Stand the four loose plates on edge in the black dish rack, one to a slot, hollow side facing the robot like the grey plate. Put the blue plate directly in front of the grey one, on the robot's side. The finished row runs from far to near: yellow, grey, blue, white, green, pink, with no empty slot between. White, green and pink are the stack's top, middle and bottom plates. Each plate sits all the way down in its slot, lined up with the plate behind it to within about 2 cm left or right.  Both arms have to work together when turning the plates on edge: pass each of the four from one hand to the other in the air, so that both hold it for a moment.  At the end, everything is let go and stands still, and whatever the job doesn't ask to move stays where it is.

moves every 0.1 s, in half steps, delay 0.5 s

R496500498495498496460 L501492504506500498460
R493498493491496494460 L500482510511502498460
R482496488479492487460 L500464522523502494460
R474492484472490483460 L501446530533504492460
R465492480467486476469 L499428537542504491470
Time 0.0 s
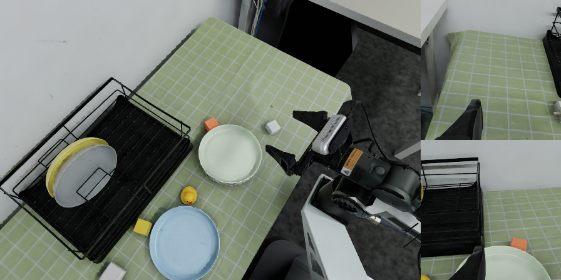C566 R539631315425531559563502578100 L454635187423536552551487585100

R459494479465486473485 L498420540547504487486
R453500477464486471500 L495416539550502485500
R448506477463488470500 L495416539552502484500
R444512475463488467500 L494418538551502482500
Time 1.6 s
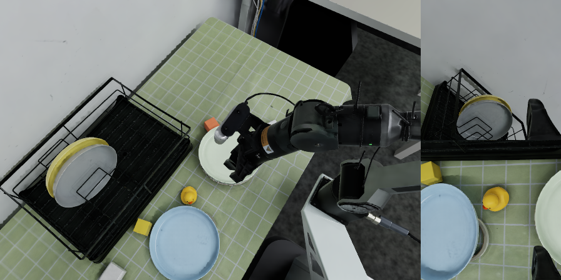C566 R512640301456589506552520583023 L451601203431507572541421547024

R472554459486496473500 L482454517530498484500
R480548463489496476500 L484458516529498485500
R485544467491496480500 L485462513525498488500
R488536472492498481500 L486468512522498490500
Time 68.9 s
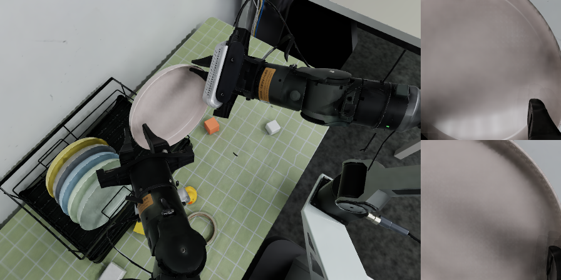C566 R493596329421538549524446581004 L470603303462526589408482466022

L489504505
L491506504498500501478
L494504502499500498478
L498502501499500498490
hold
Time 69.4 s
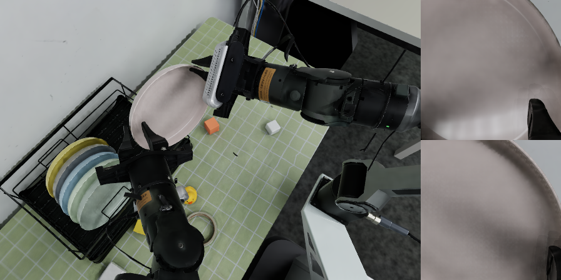C566 R493596329421538549524446581004 L469603304462526589408481466022

hold
hold
hold
hold
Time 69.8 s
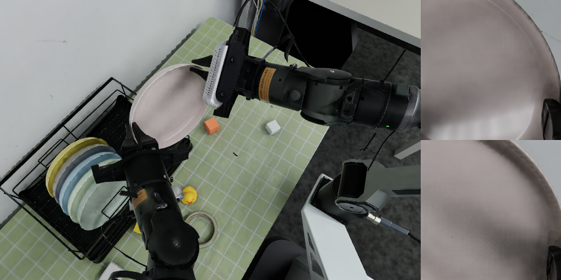C566 R493596330422538549524446580004 L467604304461526588408480466003

hold
hold
R500500500500500500519
R500500500500500500519
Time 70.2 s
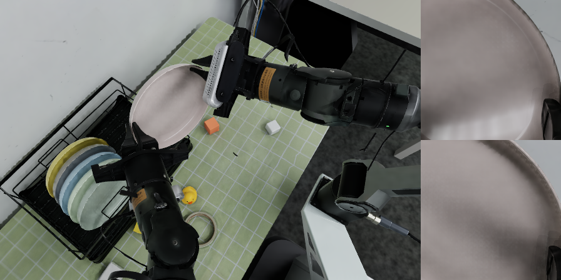C566 R493596330422538549524446581004 L467604304461527588408479466003

R500500500500500500514
R503506501 L499490498
R503508501 L498486497
R503506501 L498488497
R503506501 L501488497
R515500494 L501488497
R529494485 L501490497
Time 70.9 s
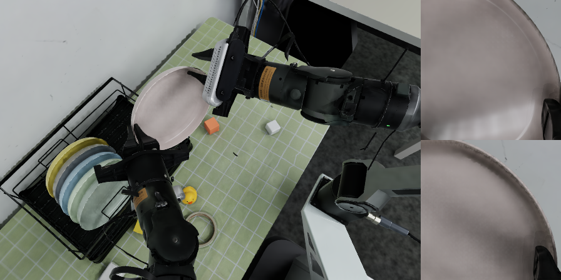C566 R493595329421537549525446581022 L467606304462528588408480466003

R555496485500504493540 L499490498
R573502489497508488540 L499494498
R573520508492510481540 L496500498498500508498
R567538524489510476540 L492504496496498512498
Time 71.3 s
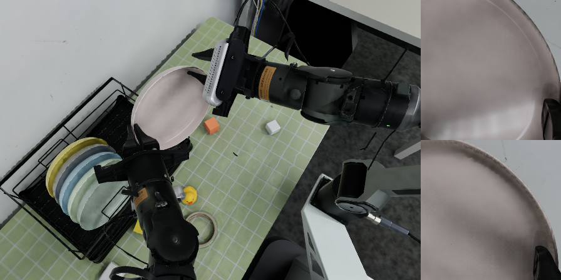C566 R493595329421537549525447581022 L467606304462528588408481466003

R555542528488508479532 L486510490490496524498
R546536525489502483515 L480514485485492532498
R536520517492498491500 L479518480479492541498
R528510513494494495500 L478520479477490545498
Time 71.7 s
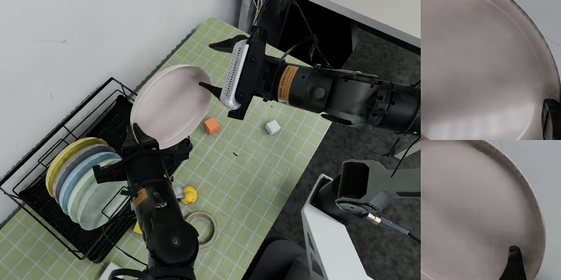C566 R501593327422538550525446581061 L467605304462528588408481466003

R520494511498492504500 L479524476474490544498
R516480513503492508500 L479524476474490544498
R510466515509492513500 L479526473472490543498
R507458514513494515500 L479526473472490543498
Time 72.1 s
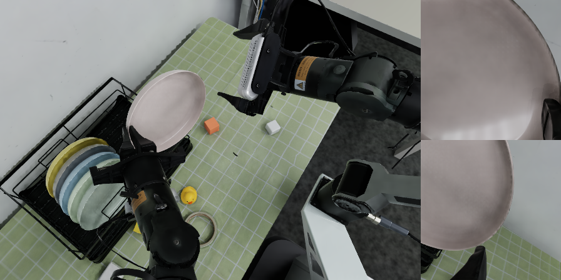C566 R510598332429549551524449583099 L465605303457527586411469465003

R505460511512494514500 L481526472469490543498
R504466509511496512500 L481526472469490543498
R502480503507496507500 L483526471466490542498
R500488500503498505500 L483526471466488542498
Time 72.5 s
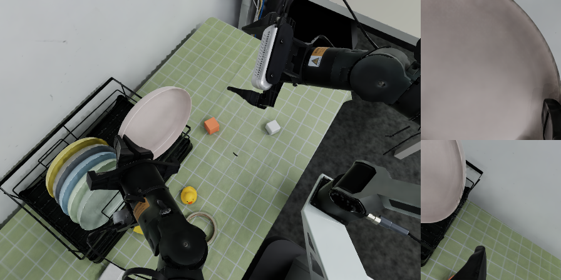C566 R513597335427548548522450584099 L462607299447525581423446467003

R498494497 L483526471464488544498
R499500496 L483526468463488542498
L485526467460490541498
L486524466460488541498
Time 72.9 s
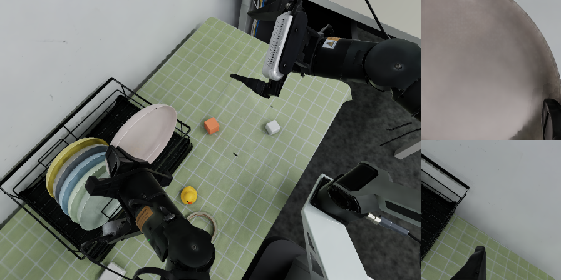C566 R515591337423539550525447581099 L458608294439524575438426473003

L488522467460488541498
L489520466460488541498
L486532473463490535498
L487540480469492529498
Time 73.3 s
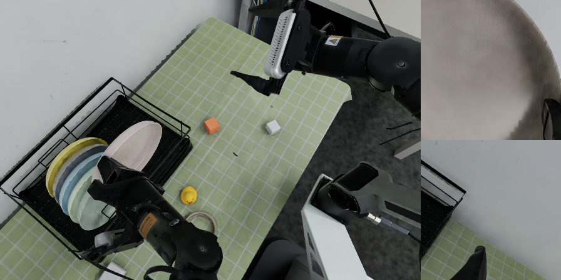C566 R515590338422537550525446580099 L456609290430521568457411483003

L488544486474494522498
L492538491479496519498
L493530497484498516498
L494526502489498512498
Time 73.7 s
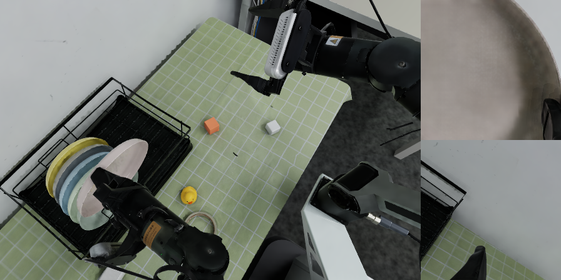C566 R514590337422537550525446580099 L453609284423517561476403497003

L494528502491500511498
L494530502492500510498
L492530503492500510498
L493524500493498507498
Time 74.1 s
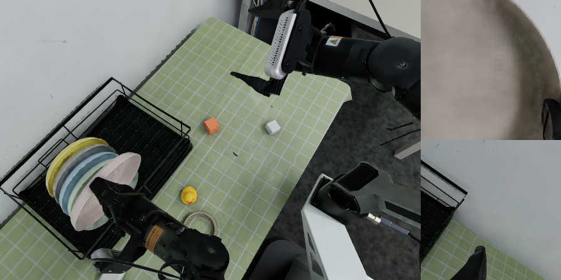C566 R514590337421537549525446581099 L452614282420517557483402506003

L492518498493498507498
L493512497493498507498
L493512497493498507498
L495512496493498507498
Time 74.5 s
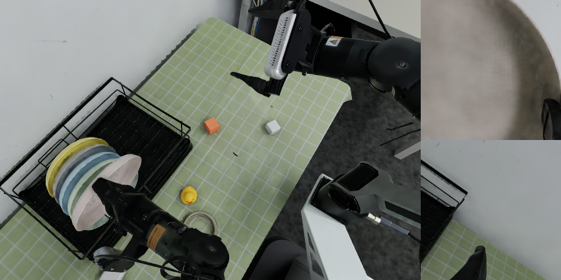C566 R514590337422537549525446581099 L452617283420517557485401508003

L495512496493498507498
L496510498495498506498
L497508499495500506498
hold
hold
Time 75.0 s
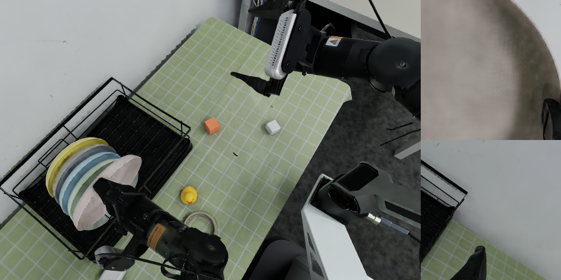C566 R514590337422537549525446581099 L452618283420517557486401509003

hold
hold
hold
L503508498
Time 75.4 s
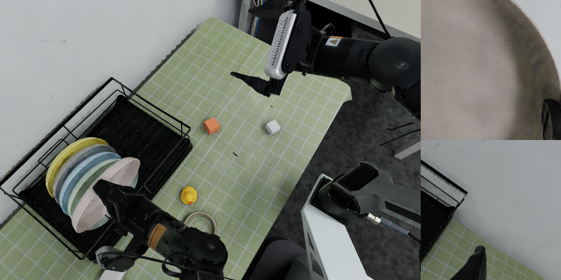C566 R514590337422537549525446581099 L451619282419516556488401511003

L508516494499500503498
L512522492
L513524491
L517526496
L516526499
L509532503501502494498
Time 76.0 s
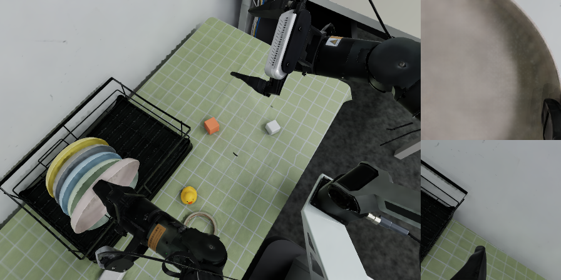C566 R514590337422537549525446581099 L451620282419515556490401512003

L504536507500502493498
L497544509499502491498
L492550513498502489498
L490556517495502486498
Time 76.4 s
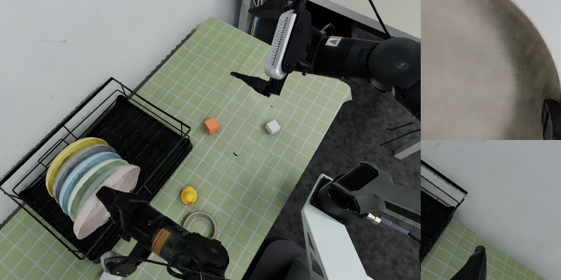C566 R514590337422537549525446581099 L451624280418515555491401513003

L487554516495502486498
L493536514499502488498
L495528513499500488498
L496524515500500490498
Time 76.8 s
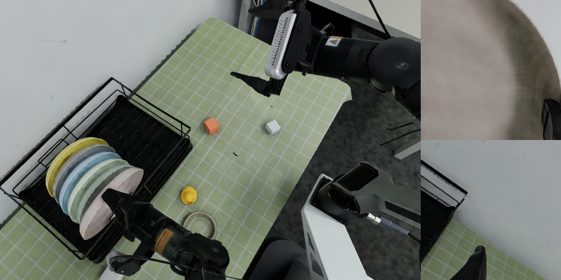C566 R514590337422537549525446581099 L452629281419517555490402514003

L494524516500500490498
L493524512500500490498
L495522511500500490498
L497520509500500490498
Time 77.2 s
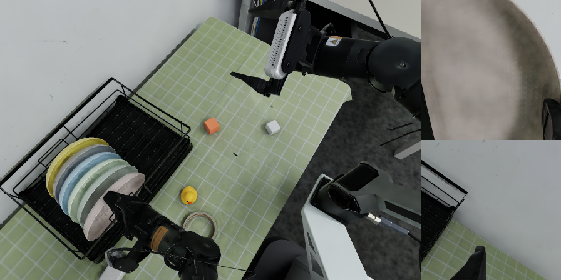C566 R514590337422537549525446581099 L450638282420523555485403519003

L498518511502500492498
L497518509502500492498
L497514507502500492498
L499508506504500492498
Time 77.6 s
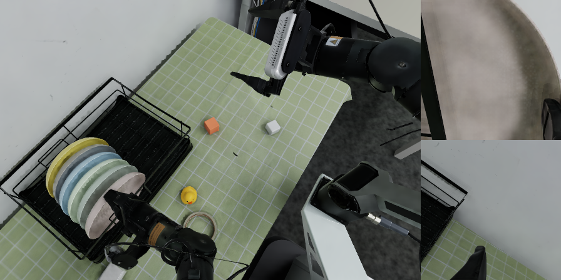C566 R514590337422537549525446581099 L448641283420526554483404520003

L500502507504500492498
L502502506505500494498
L502502506504500495498
L502502506505500494498
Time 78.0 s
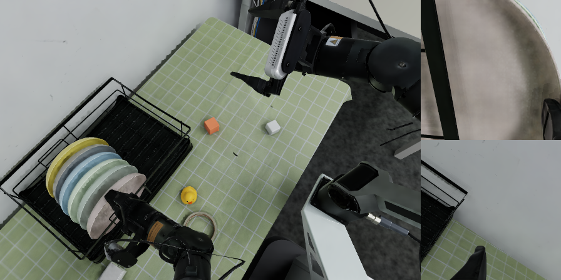C566 R514590337422537549525446581099 L448645284421528554481404522003

L502500506504500495498
L502500506504500495498
L503502505
L501502502
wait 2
L501500497498500501521
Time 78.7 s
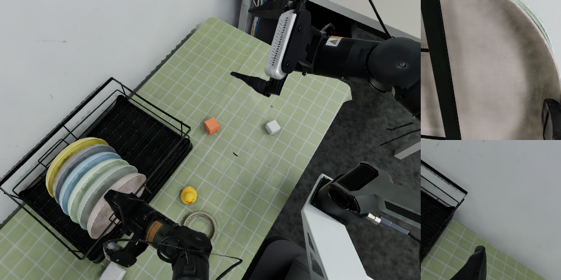C566 R514590337422537549525446581099 L447645284421529554479404521003

L501500497498500501521
L501500497498500501515
hold
hold
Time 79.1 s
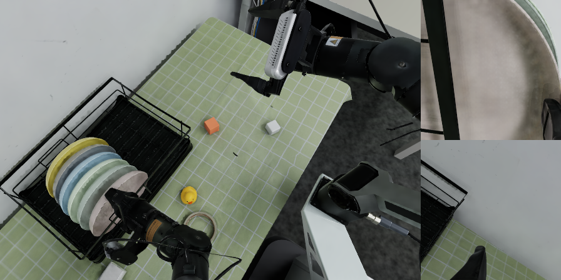C566 R514590337422537549525446581099 L448645285422529555478404519003

hold
hold
hold
hold
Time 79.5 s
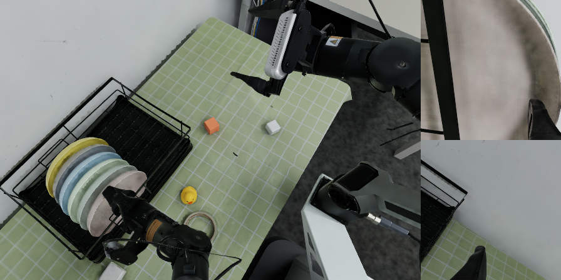C566 R514590337422537549525446581099 L448645285422529555478404519023

L512494489
L525486480
L537462458499500498540
L546440442499500498540
L522418425500498500540
L495406414500498500540
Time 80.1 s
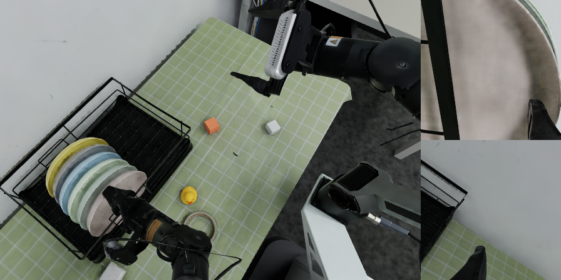C566 R514590337422537549525446581099 L447645285422529555478404520023

L478406404499498498530
L473410395499498498514
L478438411
L487462431
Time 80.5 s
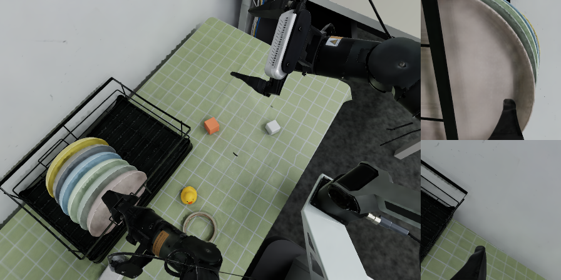C566 R514590337422537549525446581099 L452638278422530555478405521063

L495480453
L498488465
L498490472
L499494481
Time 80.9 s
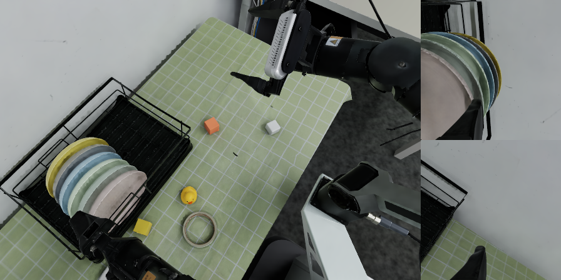C566 R514590337422537549525446581099 L449622263420528554480404520099

L499498484
L500500486
L502500484
L502498484
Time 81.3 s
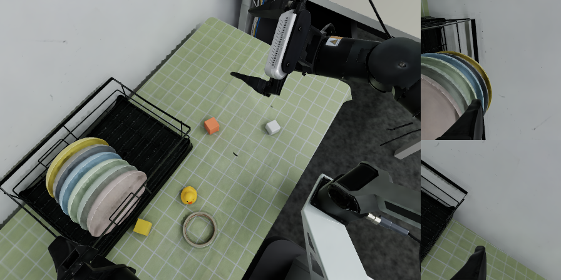C566 R514590337422537549525446581099 L448616254420528553480404520099

L502498484
L502500492
L502504496
L503506501
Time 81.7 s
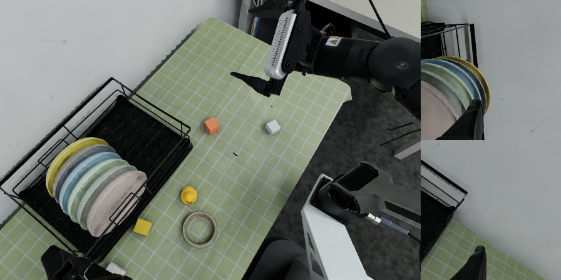C566 R514590337422537549525446581099 L447615251420528553480404520099

L503506501
L504506502
L504506502
L503504501
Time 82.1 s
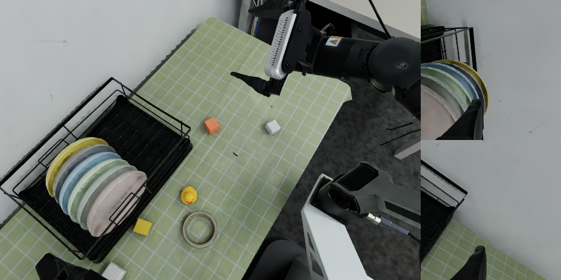C566 R514590337422537549525446581099 L447613249420528553480404520099

hold
hold
hold
hold
hold
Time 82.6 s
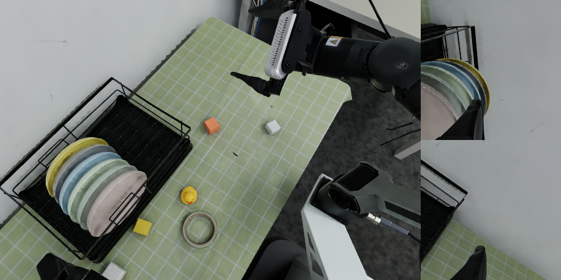C566 R514590337422537549525446581099 L447614249421529554479405521099

hold
hold
hold
hold
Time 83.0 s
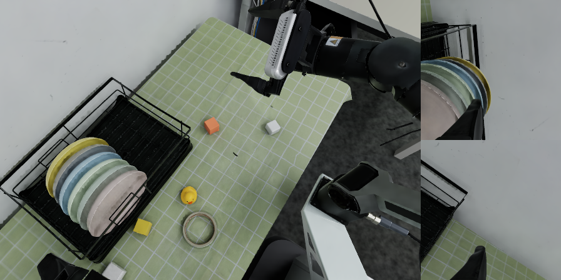C566 R514590337422537549525446581099 L447614249421530554478405521099

hold
hold
hold
hold
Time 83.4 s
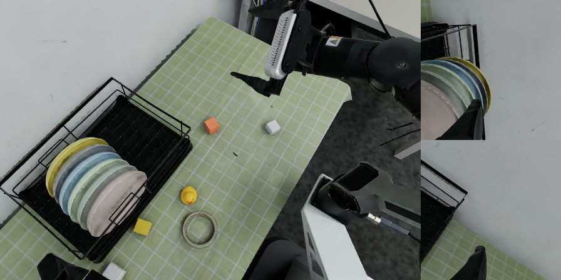C566 R514590337422537549525446581099 L447614249421530554478405521099

hold
hold
hold
hold
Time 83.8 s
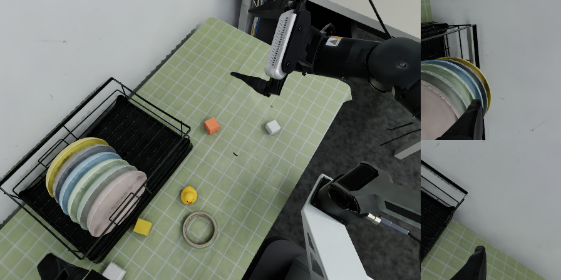C566 R514590337422537549525446581099 L447614249421530554478405521099

done
